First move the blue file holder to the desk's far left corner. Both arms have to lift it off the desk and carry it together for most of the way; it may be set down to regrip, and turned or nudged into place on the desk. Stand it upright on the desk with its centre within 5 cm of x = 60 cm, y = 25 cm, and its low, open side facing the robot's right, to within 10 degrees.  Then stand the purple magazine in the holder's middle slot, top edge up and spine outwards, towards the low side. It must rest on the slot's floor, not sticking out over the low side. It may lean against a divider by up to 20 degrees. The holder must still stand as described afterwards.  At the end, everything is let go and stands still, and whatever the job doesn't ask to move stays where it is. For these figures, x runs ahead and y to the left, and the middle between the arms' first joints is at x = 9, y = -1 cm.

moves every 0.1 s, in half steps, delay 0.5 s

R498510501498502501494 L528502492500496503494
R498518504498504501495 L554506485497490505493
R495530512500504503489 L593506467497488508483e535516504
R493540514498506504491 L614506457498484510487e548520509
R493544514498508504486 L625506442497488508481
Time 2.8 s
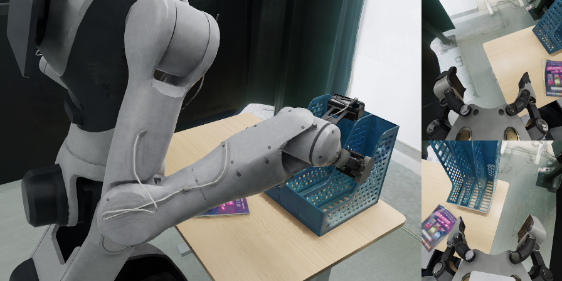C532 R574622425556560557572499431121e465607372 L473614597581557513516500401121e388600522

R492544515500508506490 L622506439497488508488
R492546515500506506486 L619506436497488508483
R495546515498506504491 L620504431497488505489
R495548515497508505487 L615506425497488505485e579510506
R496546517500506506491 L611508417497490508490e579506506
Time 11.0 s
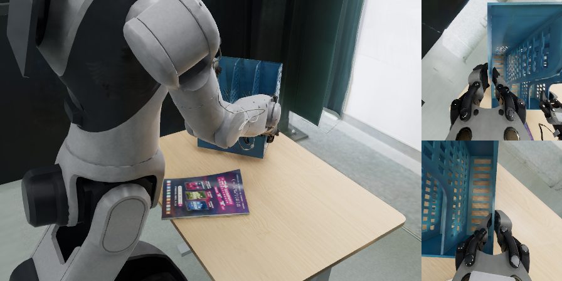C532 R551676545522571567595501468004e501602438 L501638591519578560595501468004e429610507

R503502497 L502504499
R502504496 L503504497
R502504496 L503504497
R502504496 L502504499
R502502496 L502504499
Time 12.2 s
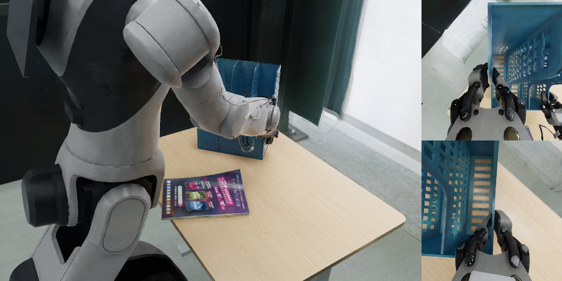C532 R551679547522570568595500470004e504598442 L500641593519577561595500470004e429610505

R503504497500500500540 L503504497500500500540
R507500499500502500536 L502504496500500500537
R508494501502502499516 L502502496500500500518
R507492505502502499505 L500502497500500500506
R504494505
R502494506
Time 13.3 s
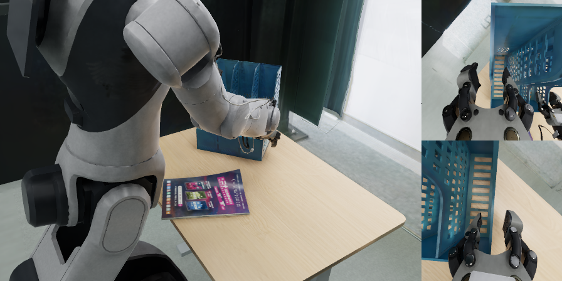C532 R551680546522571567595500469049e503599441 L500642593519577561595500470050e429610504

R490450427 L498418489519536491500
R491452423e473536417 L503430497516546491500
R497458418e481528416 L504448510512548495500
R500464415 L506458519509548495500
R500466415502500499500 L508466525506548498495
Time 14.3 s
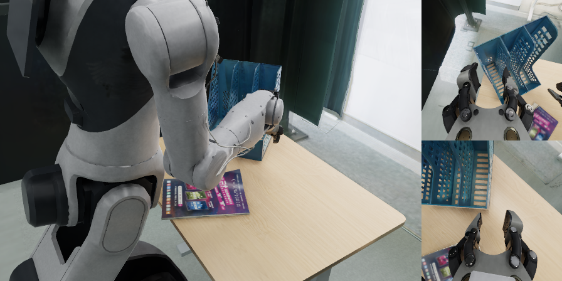C532 R548661521521571568595500470049e490613413 L503617589558562553567499426049e411609511

R511484406500500497505 L520498535499546511500
R511486406500498497505 L523504533499548514500e512434611
R510492404502498499506 L527508535502546517500e519422613
R513492404 L526514536503546521500
R510498414499498498500 L528518529504538523500
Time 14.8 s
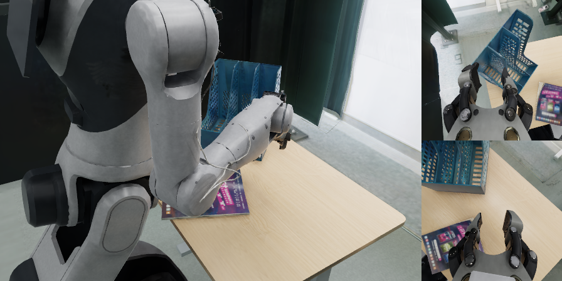C532 R549653500520569569596501471049e485615396 L508614594574564521527500404046e409604532

R510498426 L526516527506530522500e555434561
R507500444502500499500 L524512516505522515495e538442547
R506500458 L514512517506512513495
R503502476 L508508509502506509500
R502500490 L505500503
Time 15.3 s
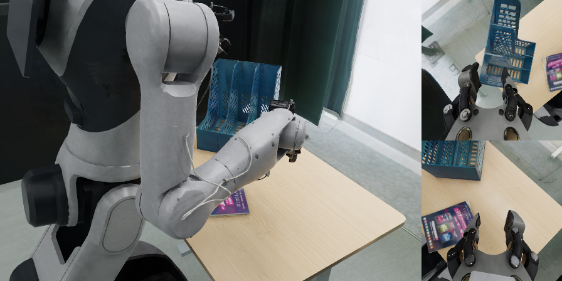C532 R551650478519567571596501473056e481612380 L514617600566575489484500401046e415589556

hold
hold
hold
hold
L500528500500504500500
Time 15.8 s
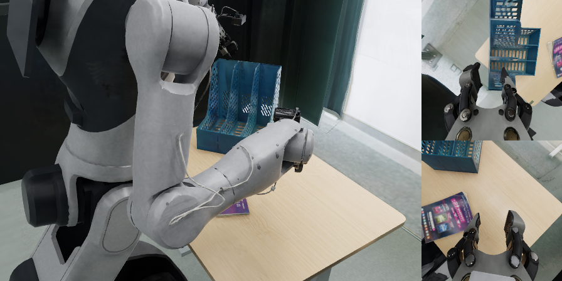C532 R552650467519567572596500474056e479609372 L519620604555582483470500405041e425579564

L503558500500508500500
L502556499e489472518
L490544506504502505500
L497520505503500503460
L500506500500500500460
L500498500500500500473
L500498500500500500493
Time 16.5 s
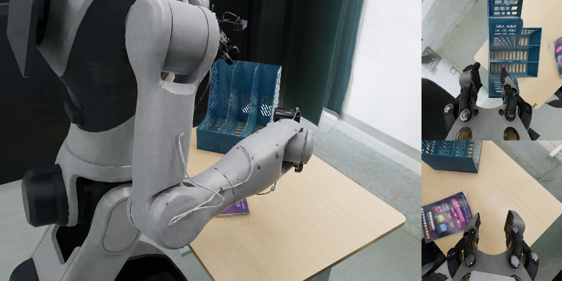C532 R552650467519567572596500474056e479609372 L520627603555581480467500406041e425578565

hold
hold
hold
L492498499500494500497
L483498499500486500497
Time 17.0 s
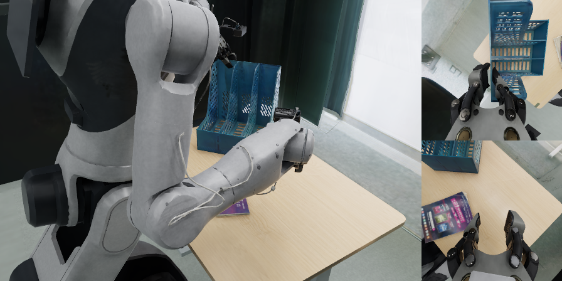C532 R552650467520567572596500474056e479609372 L519631604554582481467500406004e424576566

L470500496500474500497e429488506
L462500493500466500497e412482502
L456502485500466500497
L457500481502466499497
L458500478500466500497
L462500475500468500497
L467500471500468500497
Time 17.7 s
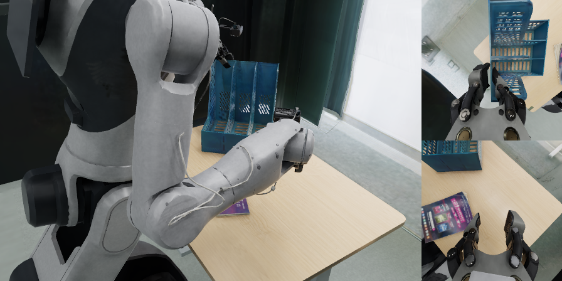C532 R552650467520567572596500474056e479609372 L515631604556582490482500402004e416576566

L467500471500466500497
L470500468499466498497e459506477
L473500465499466498497e468514475
L478500466499472498497
L484500469500478500497
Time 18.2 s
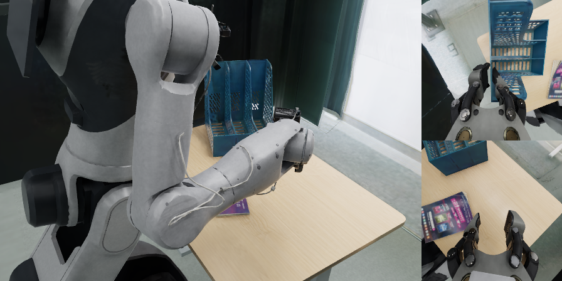C532 R552650467520567572596500474056e479609372 L505631600556582509515501401004e398572564

L490500477500484500497
L496500483499488498497
L498500491499494498497
L499500496
hold
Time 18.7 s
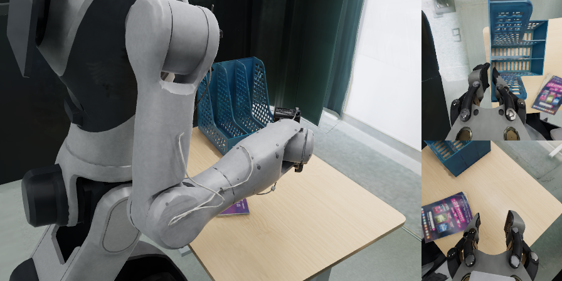C532 R552650467520567572596500474056e479609372 L498631593551582526544501410004e389573560

hold
hold
R490498479502504506500 L502500499500500500535
R479496460506510510500 L502500499500500500535
R462500432509516519505 L497472497500500500526
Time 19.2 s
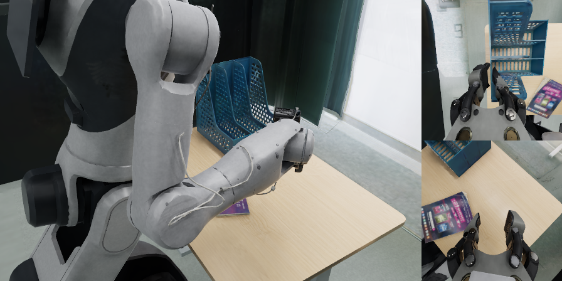C532 R552650467520567572596500474056e478609371 L497631590549582529551501414004e388574558

R448500418512522526505 L490444495500500500508
R441502411514526528500 L455440475503500500491
R438504413514526528500 L421456452501500502491
R432508416512526529500 L409488425500502503482
R431508417513526531500 L411508416501502502487
R426510421513526531505 L449548404500508500487
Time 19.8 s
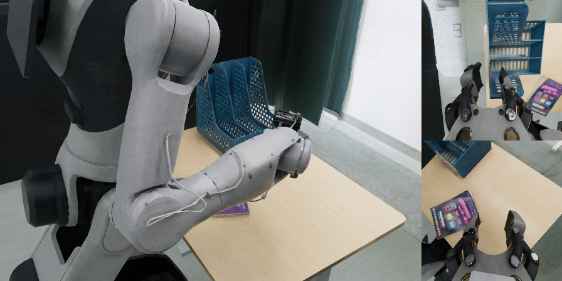C532 R547648458519564575594512467059e470605366 L497627589549582528550500414037e386573557

R428512422513526531505 L487576403499514498493
R424514428515528529500 L509594400497518500494
R423518426513528531500 L517596403499520498500e512528492
R420522429513528534500e455424491 L525594407499520498500e523544493
R420522432513526531500e467428486 L531594407499518498500
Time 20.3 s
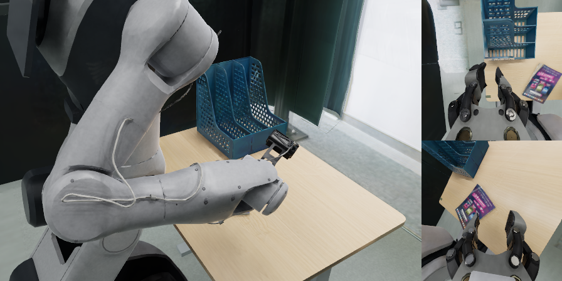C532 R531648438521558579578540451062e448590359 L480621574551581529548501413017e371569547

R415526436513524531505 L541586409500518497492
R414530437515526532505 L548584408499518498492
R412534441515526532505 L562568407500518497500
R409538447513526534500 L572554406500516497500
R411542452513526531500 L582546405499516496500
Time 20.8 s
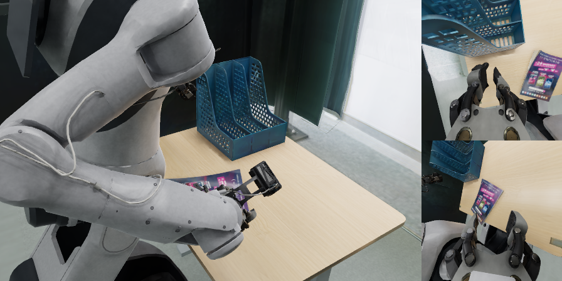C532 R513650421526551582551565444065e433573358 L484643550557580521534500406009e371575541

R410546457514524528500 L586544407500516497500e575570449
R413556464512522526500 L587550417500514497500e580564446
R417564471511520525500 L588556421500514497500
R434566485509514519500 L566568454502508499500
R437564494506502516500 L544576480500504500500
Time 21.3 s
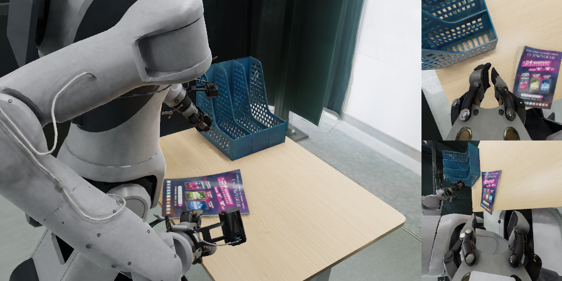C532 R492656407532547583519582446072e429562357 L498661527561578512519500402000e384592535

R456550501505496509500e594536440 L518570500
R467540505502494506500e565536471 L508554503
R483522504 L501528502
R493508504 L500510500
hold
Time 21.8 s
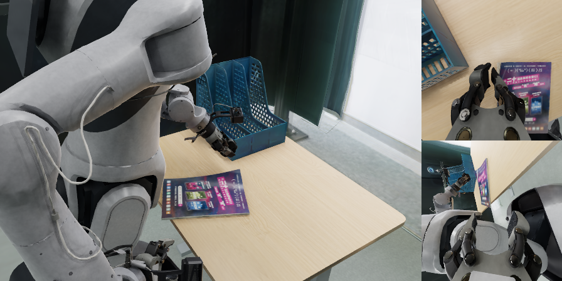C532 R475670400540545580494588454072e436563350 L518675510564576505508500400000e402605524

hold
hold
hold
hold
L500516503
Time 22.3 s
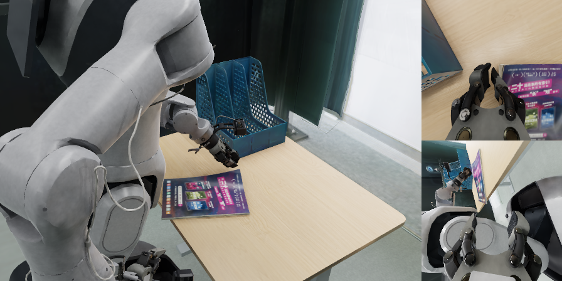C532 R470676400537545582492589455072e448569343 L519684510564577505508500400000e407607522

L498530507
L497532503
L499524496
L501512486
L501506480
L515502468500508500500
L526500459500516500500
L538498443500528500500
L545500427500536500500
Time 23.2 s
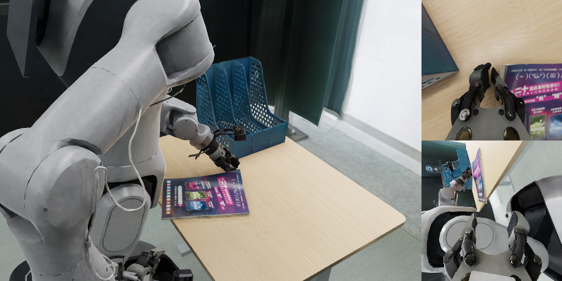C532 R470676400537545582492589455072e449569343 L519690510564577505508500400000e409608521

L543502418500540500500
L539502416501540502500
L530502416503538500500
L525500412502538499500e550500481
L517500409500540500500
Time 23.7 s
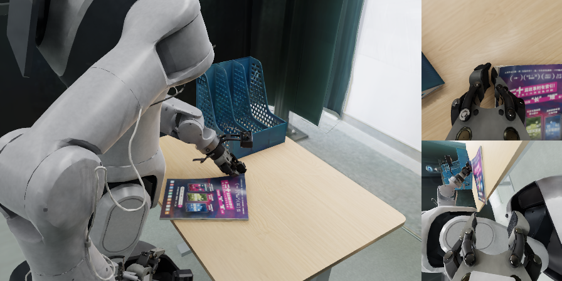C532 R470676400537545582492589455072e449569343 L526690499564577495493500400000e415609520

L512500410500538500500
L501502409501538502500
L487502408501538502500
L475502410500538500500
L468502411500540500500
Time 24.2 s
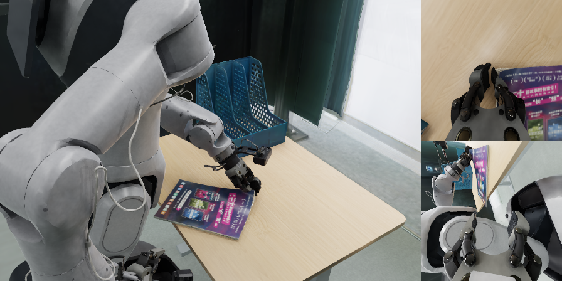C532 R470676400537545582492589455072e449569343 L534690477559577473458501409000e429609518

L461504415501540502500
L455502417503538500500
L455502430502532499500
L457502442500530500500
L466504461501522502500
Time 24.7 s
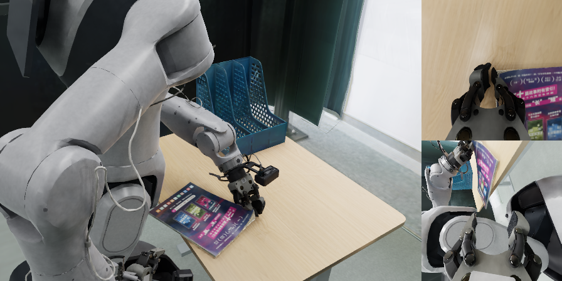C532 R470676400537545582492589455072e449569343 L532690453546576454429500430000e439608514

L475504471501516502500
L485504486500508500500
L495502497
hold
hold
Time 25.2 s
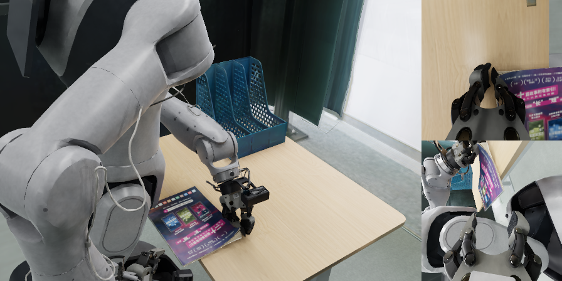C532 R470676400537545582492589455072e449569343 L522690435530577443411501454000e443607511

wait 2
R506512519 L505474512
R513524536 L510446523500496500500
R525536563 L509418553497484497500
R530544577 L496408581497476497500
R538544586 L481416604496470495500
R538544586e516560531 L472424609495466494500
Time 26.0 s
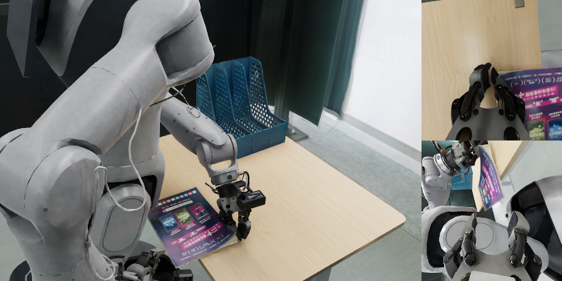C532 R470677401536545581492589455072e449570343 L519689432527577442409501459000e443607511

R536536575e518552530 L459438615497464497500
R529528565 L455444613499464496500e382478541
R521520545 L451448614498464494500e380468535
R514512535 L445452614496462495500
R507502518500500500460 L442454616496462495500
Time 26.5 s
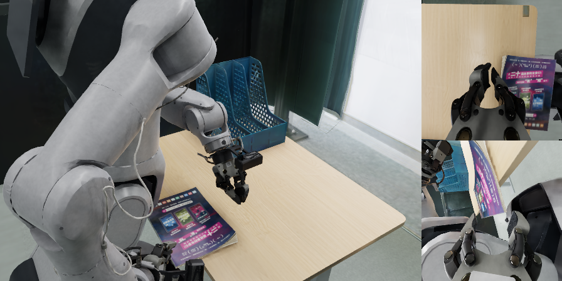C532 R475686415536546581492588454072e449579348 L519671448537575446416502445000e430608523

R504492507500500500460 L439456613496462495500
R501484504502500499460 L437458613497462497500
R500482500502500499466 L435460612497462497500
R502486499500502500470 L432460611499462496500e413398525
R502494496498502501472e509492487 L428462610499464496500e425386523
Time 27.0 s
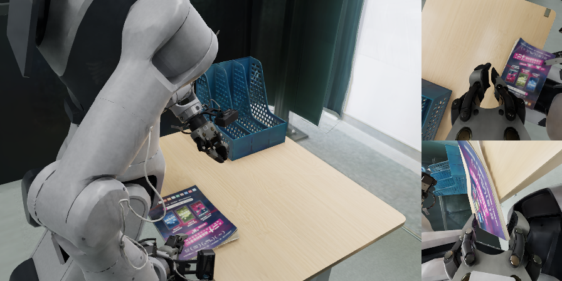C532 R481694428536545581492589454066e452589354 L506656480558572462442503418000e398599536

R503496495497500500473e512496487 L426462607497464497500
R503498495497500500474 L424464608499464498500
R503486495504500499490 L433468590499468498500
R503474497510502499490 L438474575499474498500
R507462502514500498477 L452482555500480500500
